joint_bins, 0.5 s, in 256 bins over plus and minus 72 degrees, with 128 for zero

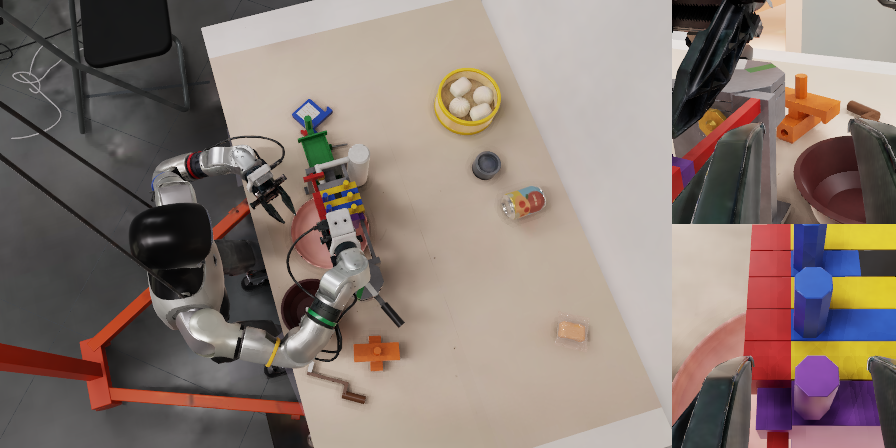R joints -82 -37 49 15 47 36 60, 314 54 170, -6 82 -56, 100 7 -1, 36. L joints 7 40 19 -40 -51 21 -51, 214 83 193, 40 -92 5, -92 -40 0, 27. Camera 224 -340 1413, 7 29 -95, 97 -24 0

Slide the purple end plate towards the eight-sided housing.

127 129 128 129 128 128 128 0 128 128 128 128 128 128 128 81
